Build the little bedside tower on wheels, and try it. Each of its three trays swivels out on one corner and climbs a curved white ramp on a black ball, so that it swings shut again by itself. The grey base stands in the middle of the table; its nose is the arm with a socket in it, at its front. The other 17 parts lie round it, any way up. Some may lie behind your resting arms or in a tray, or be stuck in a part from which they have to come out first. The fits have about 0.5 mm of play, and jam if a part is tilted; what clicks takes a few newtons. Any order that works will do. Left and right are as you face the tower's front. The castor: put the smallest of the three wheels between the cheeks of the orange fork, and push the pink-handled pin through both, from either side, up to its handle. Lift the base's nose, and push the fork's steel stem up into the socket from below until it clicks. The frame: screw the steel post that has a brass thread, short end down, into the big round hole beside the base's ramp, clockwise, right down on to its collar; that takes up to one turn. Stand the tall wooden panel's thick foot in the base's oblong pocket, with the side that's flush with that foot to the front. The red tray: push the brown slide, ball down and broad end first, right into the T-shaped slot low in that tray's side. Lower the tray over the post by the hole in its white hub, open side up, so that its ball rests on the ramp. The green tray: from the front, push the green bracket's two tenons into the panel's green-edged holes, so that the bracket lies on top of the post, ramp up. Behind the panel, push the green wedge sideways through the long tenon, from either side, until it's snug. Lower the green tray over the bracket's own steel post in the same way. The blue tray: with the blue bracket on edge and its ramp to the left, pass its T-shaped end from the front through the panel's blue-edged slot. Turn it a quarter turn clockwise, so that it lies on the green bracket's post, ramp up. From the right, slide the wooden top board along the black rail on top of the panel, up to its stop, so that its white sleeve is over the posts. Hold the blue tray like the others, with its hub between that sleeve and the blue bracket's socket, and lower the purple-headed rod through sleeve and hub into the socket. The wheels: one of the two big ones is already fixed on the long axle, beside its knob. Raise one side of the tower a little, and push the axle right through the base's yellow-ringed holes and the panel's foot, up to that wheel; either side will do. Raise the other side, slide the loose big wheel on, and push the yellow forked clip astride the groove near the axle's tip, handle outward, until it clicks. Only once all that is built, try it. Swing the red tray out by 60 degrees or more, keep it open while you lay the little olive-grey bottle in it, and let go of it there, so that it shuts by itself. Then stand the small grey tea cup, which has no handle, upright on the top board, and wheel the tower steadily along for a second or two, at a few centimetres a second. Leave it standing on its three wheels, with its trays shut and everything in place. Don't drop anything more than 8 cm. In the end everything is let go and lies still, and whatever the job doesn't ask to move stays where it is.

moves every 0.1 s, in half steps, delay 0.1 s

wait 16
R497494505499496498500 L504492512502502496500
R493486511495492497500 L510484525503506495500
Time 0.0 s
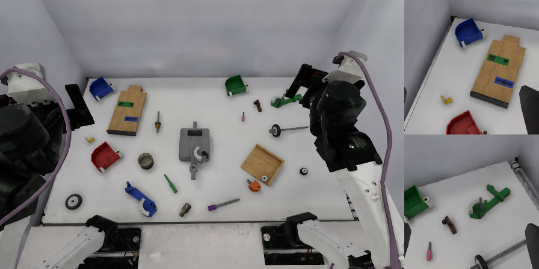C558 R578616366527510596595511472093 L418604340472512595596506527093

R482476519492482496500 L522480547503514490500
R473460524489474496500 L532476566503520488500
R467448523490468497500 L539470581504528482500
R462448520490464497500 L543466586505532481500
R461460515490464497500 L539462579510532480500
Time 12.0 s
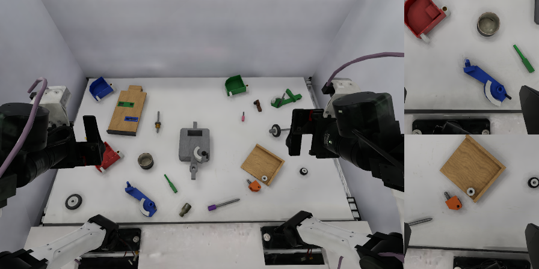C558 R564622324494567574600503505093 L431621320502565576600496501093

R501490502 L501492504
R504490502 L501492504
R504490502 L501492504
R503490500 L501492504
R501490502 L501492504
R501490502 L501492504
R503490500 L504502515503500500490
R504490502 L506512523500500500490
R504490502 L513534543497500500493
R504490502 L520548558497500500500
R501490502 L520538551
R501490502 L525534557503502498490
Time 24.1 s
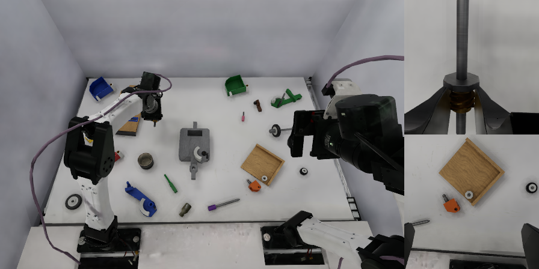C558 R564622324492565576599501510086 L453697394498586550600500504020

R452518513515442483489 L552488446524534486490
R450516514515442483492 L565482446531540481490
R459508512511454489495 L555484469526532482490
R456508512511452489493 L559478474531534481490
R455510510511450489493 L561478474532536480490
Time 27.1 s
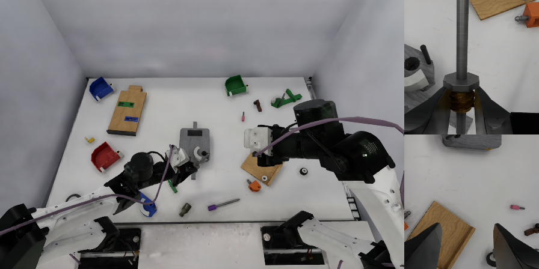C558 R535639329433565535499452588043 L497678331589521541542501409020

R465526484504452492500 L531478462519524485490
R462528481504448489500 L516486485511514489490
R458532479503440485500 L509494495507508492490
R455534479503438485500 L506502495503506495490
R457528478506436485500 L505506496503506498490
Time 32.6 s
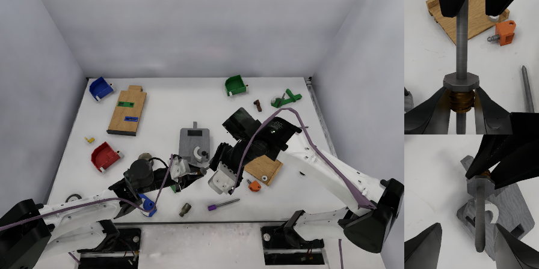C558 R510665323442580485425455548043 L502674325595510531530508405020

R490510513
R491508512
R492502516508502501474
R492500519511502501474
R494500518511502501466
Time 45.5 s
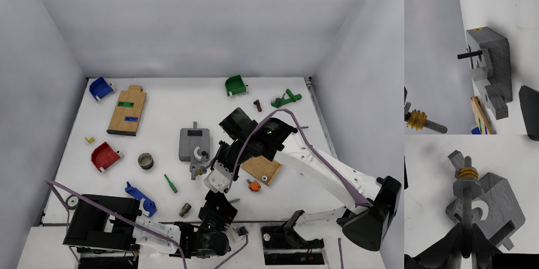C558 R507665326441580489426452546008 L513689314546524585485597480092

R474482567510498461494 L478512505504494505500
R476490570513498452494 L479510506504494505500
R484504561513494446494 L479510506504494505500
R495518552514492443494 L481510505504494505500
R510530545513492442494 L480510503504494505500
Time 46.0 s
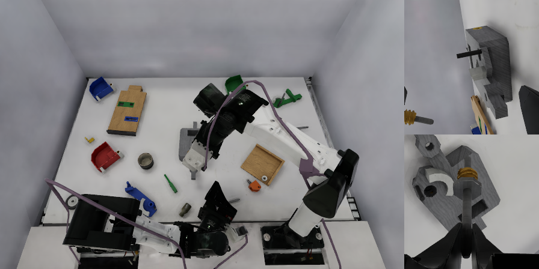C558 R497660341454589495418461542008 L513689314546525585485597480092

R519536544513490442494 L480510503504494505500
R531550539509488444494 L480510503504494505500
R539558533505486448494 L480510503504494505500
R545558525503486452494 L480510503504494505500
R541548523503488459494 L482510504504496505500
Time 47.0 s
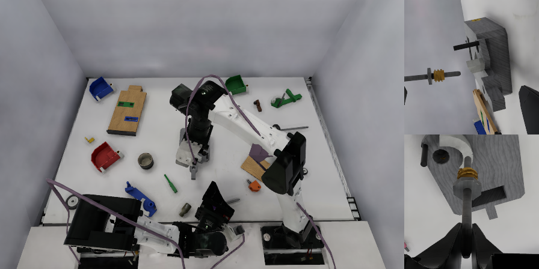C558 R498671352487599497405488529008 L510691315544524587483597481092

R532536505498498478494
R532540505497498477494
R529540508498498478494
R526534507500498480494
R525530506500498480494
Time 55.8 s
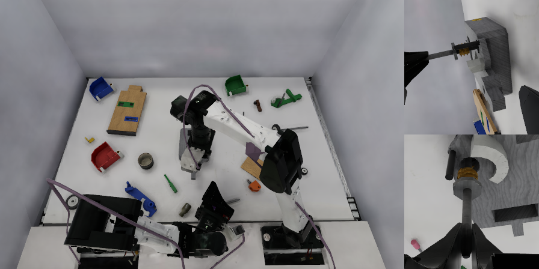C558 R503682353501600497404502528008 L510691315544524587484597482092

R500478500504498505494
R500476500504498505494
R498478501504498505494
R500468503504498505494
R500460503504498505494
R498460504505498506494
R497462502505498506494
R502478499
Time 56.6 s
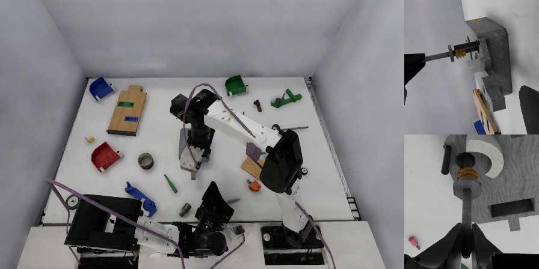C558 R503681354500600499404500528008 L510691315544524587483597482092

R502484499
R502490499
R502490499
R502486499
R498480501504498505494
R498478501504498505494
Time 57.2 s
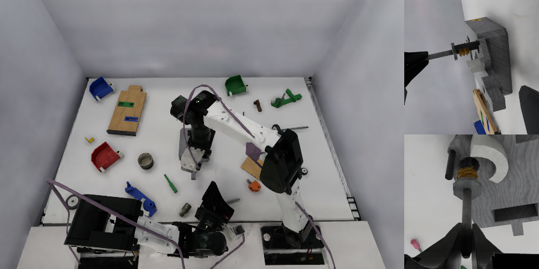C558 R503682353501600497404502528008 L510691315544524587483597482092

R500480500
R500482500
R500482500
R500482500
R500482500
R498484501
R498488501
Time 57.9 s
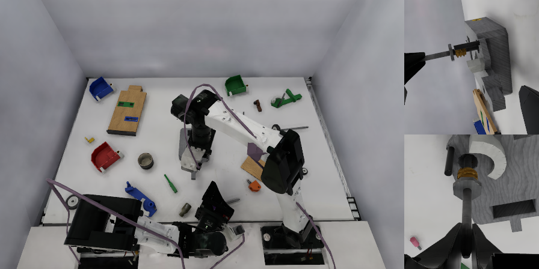C558 R503681353500600499404500528008 L510691315544524587483597482092

R497494502
R497498502
R497498502
R496498501
R496498501
R497498502
R497498502
R497498502
R497498502
R497498502
R497498502
R496498501
R496498501
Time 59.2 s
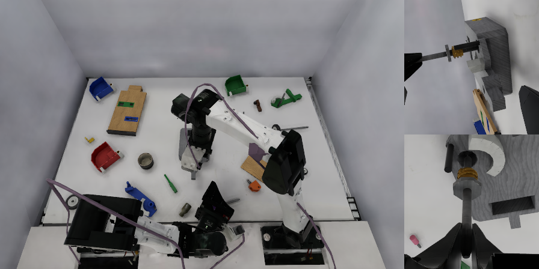C558 R503680353499600499404500528008 L510691315544524587483597482092

R497498502
R497498502
R497498502
R497498502
R497498502
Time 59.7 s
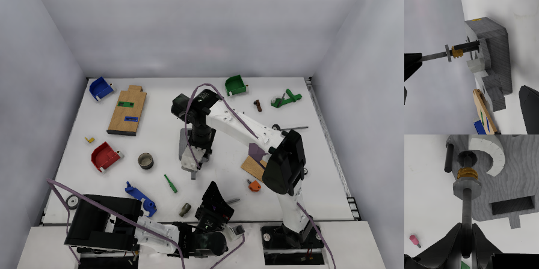C558 R503680353499600499404500528008 L510691315544524587483597482092

R497498502
R497498502
R497498502
hold
hold
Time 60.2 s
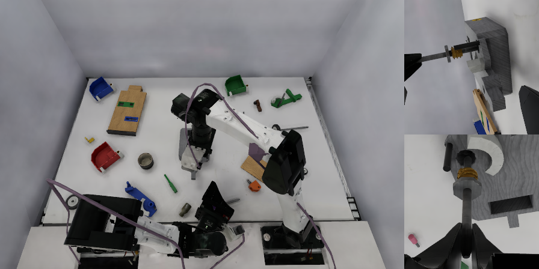C558 R503679354499600500404499527008 L510691315544524587483597482092

hold
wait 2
R502504499
R504504499498500497494
R504504499
R503504498
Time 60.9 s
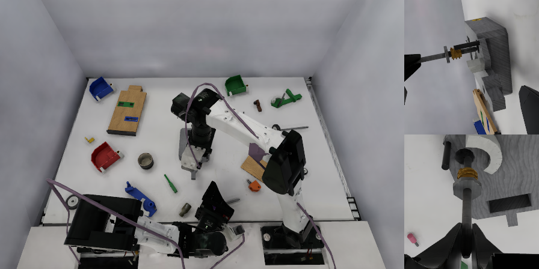C558 R503679354498600500404498527008 L510691315544524587483597482092

R505506496
R506508495496500495494
R506508495496500495494
R506510495496500495494
R506510495496500495494
R506508495
R506508495
R506508495
R505510496
R505510496
R505508496
R506508498
R506508498
R505508496
R505508496
R505508496
R508512497
R509516495
R509516495
R509516495
R506512495
R505508496
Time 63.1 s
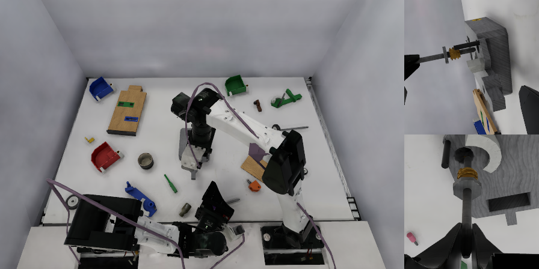C558 R503679354499600500404499527008 L510691315544524587483597482092

R505506496
R503506498
R503506498
R503506498
R503506498
R503506498
R503506498
R503506498
R503506498
R502506499
R502504499
R502504499
R501504502
R501504502
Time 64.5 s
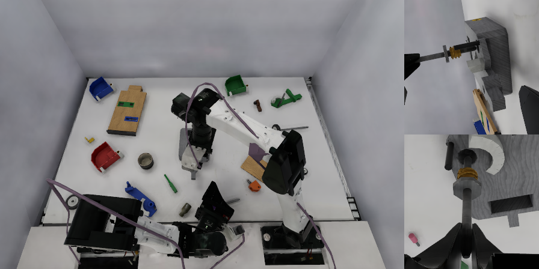C558 R503679353499600499404500527008 L510691315544524587483597482092

R500504500
R501508502
R501512502
R501518502
R501524502
R501530504
R498530507
R496530508
R495528507
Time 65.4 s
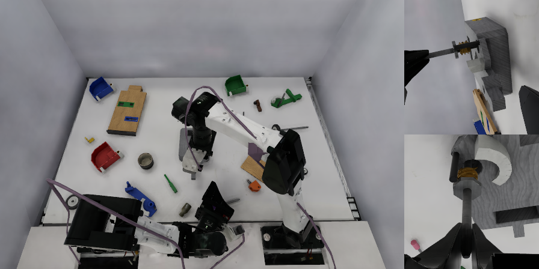C558 R504683353501600498404502527008 L510691315544524587483597482092

R495520507
R495516507
R497522505
R497526505
R497532505
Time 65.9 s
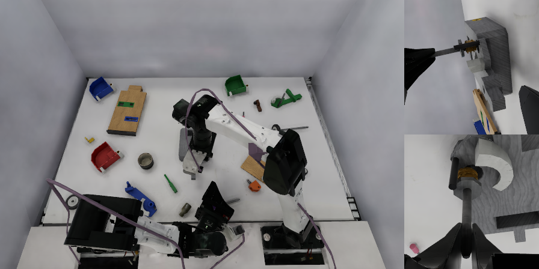C558 R504685353501600498404502527008 L510691315544524587483597482092

R497536505
R495536507
R495536507
R495536507
R495536507
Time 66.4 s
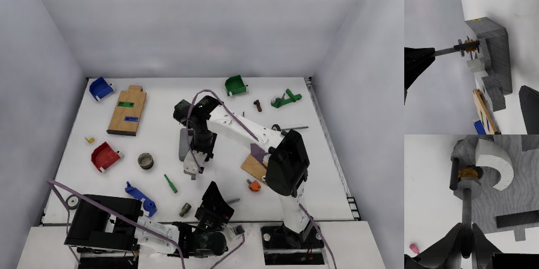C558 R505685353500600499404500527008 L510691315544524587483597482092

R495536507
R495536507
R495536507
R495536507
R495536507
R495536507
R495536507
R495536507
R495536507
R492522509500502497494
R489510509
R487514510499502496494
R488518514497502492494
R494520515496504498494
R500516513495504504494
R502512506497502510494
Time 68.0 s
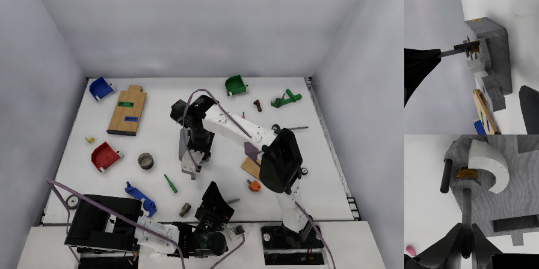C558 R503687354502600498404503527008 L510691315544524587483597482092

R504516505500502513494
R506520501503502510494
R500518500508502507494
R497512500507502502494
R496510501506502498494
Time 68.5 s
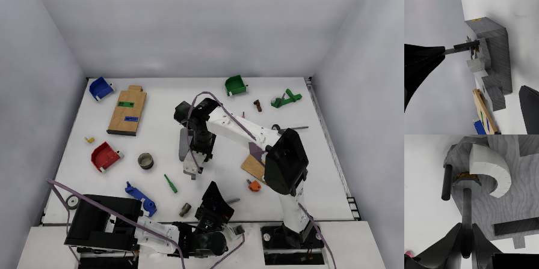C558 R504689354498600499404499527008 L510691315544524587483597482092

R497510502502502496494
R500510503499502496494
R498510504
R497508505
R497508505
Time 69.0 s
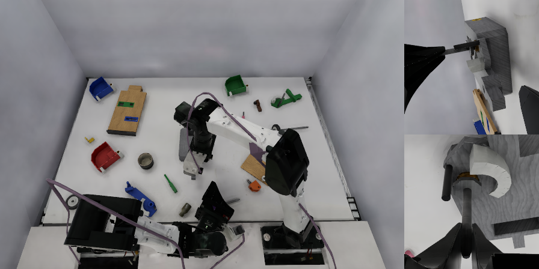C558 R504689354499600499404499527008 L510691315544524587483597482092

R497508505
R497508505
R497510505
R498508504
R498508504
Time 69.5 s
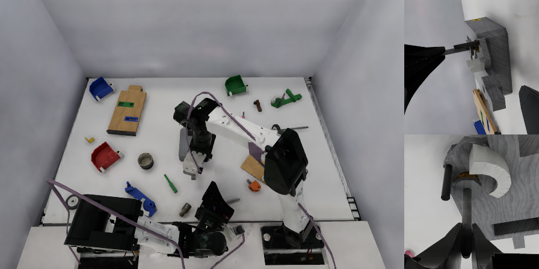C558 R504689354499600499404499527008 L510691315544524587483597482092

R498508504
R498508504
R498508504
R498508504
R498508504
R498514504500502500506
R500520503
R501520502499530498500
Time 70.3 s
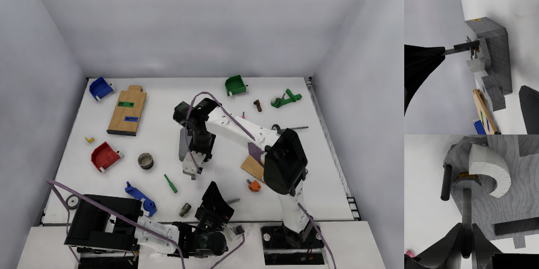C558 R504689354499600499404500528008 L510691315544524587483597482092

R501520502499558498500
R501520502497582500500
R501520502497596500500
R503520500496602501500
R502520499494604502500
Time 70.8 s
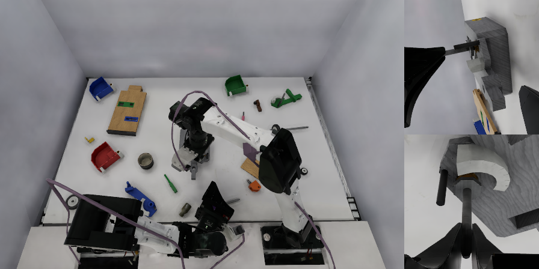C558 R503689354500600500419500559008 L510691315544524587483597482092

R503520498494606502500
R505520496494608502500
R506520498494608502500
R508520497492610503500
R508518497491610502500
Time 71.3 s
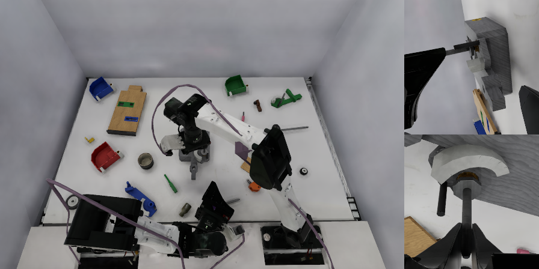C558 R502689354500600502461498592008 L510691315544524587483597482092

R508518497491610502500
R508518494491610502500
R507518492491610502500
R505518491490610503500
R506518488488610501500
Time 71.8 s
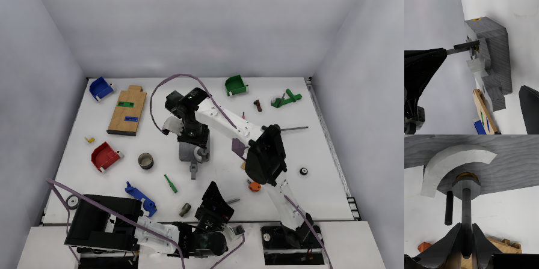C558 R503689355499600504528497596008 L510691315544524587483597482092

R506518488488610501500
R504516486487610500500
R503516485487610500500
R502516483487610500500
R500516484488608501500
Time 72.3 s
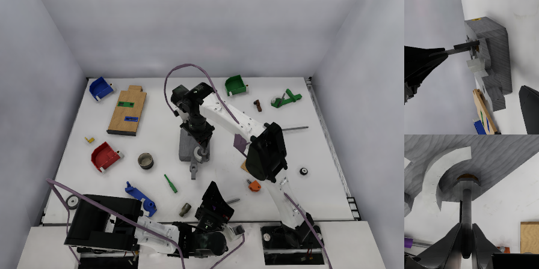C558 R503689356499600504579499561008 L510691315544524587483597482092

R501516482488608501500
R502516480487608503500
R500514480487608503500
R498514481487608503500
R498514481487606503500
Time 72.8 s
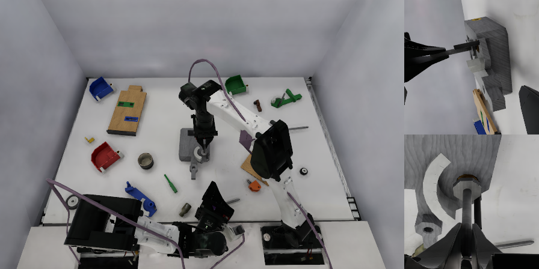C558 R504690357500600504600500502008 L510691315544524587483597482092

R498514481490606503500
R495514481490606503500
R494512482491606505500
R494512482491608505500
R492512483491608505500
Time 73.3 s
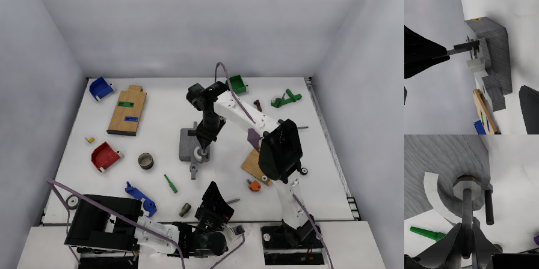C558 R505690356501600503582501443008 L510691315544524587483597482092

R490512485491608505500
R490512485491578505500
R489510486494550505500
R490510487494524505500
R490510487497512505500
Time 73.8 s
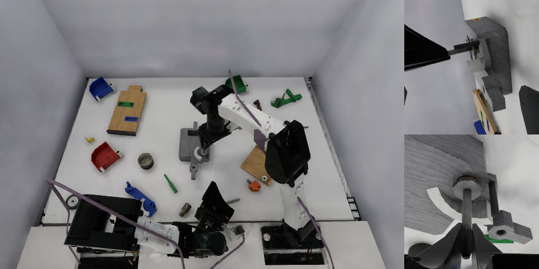C558 R505690356502600501546500411008 L510691315544524587483597482092

R489510486497506505500
R490510487497504505500
R489510486497502505500
R490510487
R490510487497500505500
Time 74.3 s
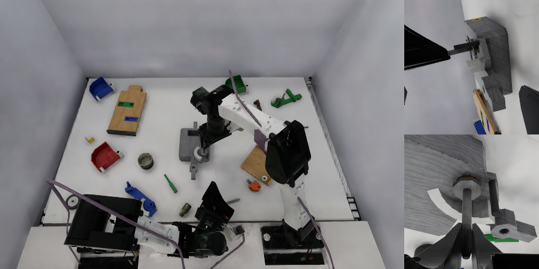C558 R505690356502600501542500409008 L510691315544524587483597482092

R490510487497500505500
R490510487
R489510486
R490510487
R495504494498500501490
R499498498
R499498498500500500538
R499498498500500500538
R497498500500500500532
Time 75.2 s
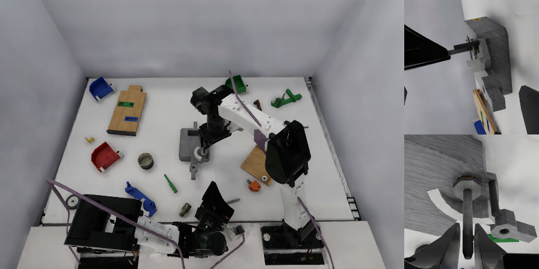C558 R505691356502600500542499409027 L510691315544524587483597482092

R497492500
R496486501
R496484501
R496484501
R496486501
R496486501
R496486501
R496486501
R496486501
R497486500
